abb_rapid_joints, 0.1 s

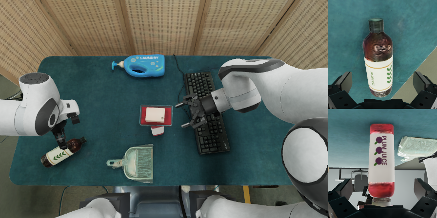R joints -27 15 20 -139 57 107 -17, 393 -101 142, -21 88 -42, -97 -23 1, 85. L joints 18 -9 -1 -154 20 128 19, 307 393 132, -32 19 -93, -85 -48 20, 85. Camera 142 -23 861, 37 -1 -93, -2 -100 0
T_ROB_R: MoveAbsJ [-27.5,15.0,20.1,-139.4,57.5,107.4,-16.8], vmax, fine, tool0;
T_ROB_R: g_MoveTo 84.8;
T_ROB_L: MoveAbsJ [17.7,-8.8,-1.2,-154.2,20.2,128.2,18.9], vmax, fine, tool0;
T_ROB_L: g_MoveTo 84.8;

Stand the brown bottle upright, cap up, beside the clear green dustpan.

T_ROB_R: MoveAbsJ [-27.5,15.1,20.1,-139.4,57.7,107.6,-17.2], vmax, fine, tool0;
T_ROB_R: g_MoveTo 85.0;
T_ROB_L: MoveAbsJ [18.8,-7.1,-0.3,-153.4,21.2,128.5,18.6], vmax, fine, tool0;
T_ROB_L: g_MoveTo 84.6;
